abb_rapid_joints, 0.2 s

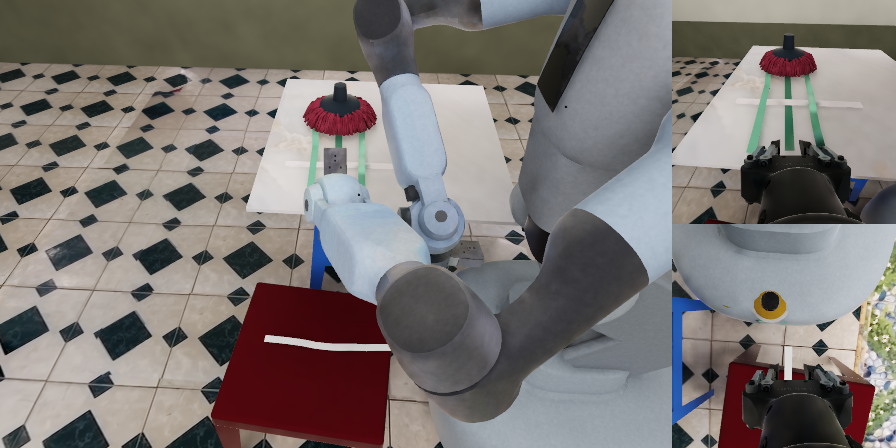R joints 14 84 -97 98 -21 -11 -55, 241 44 -125, 0 1 -100, -7 100 1, 40. L joints -1 -64 64 -89 -50 19 19, 410 -188 26, 4 -79 -61, -100 -5 0, 32. Camera 367 585 692, 4 -71 -70, -100 -6 0
T_ROB_R: MoveAbsJ [13.8,84.4,-97.3,98.2,-20.7,-11.2,-54.6], vmax, fine, tool0;
T_ROB_R: g_MoveTo 40.0;
T_ROB_L: MoveAbsJ [-1.4,-64.1,64.4,-88.5,-50.3,18.5,18.8], vmax, fine, tool0;
T_ROB_L: g_MoveTo 31.8;

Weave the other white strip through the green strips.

T_ROB_R: MoveAbsJ [8.8,83.8,-96.2,94.0,-24.2,-9.7,-54.9], vmax, fine, tool0;
T_ROB_R: g_MoveTo 40.4;
